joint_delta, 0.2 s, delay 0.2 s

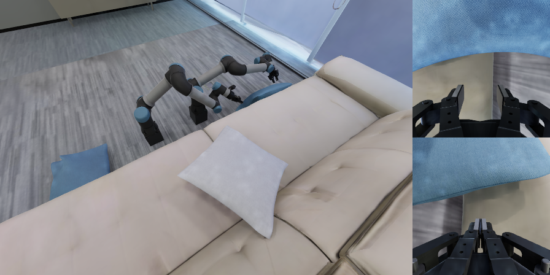R joints -109 -38 82 -192 -110 -47, 231 587 266, 58 64 -50, 67 -3 74, 1. L joints -94 -18 28 -98 -148 181, 143 1125 241, 85 -9 -52, -52 2 -85, 42. Camera 932 -208 1243, -46 27 -85, 51 86 0

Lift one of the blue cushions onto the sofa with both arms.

R502586489427501499499 L435558502321536360499
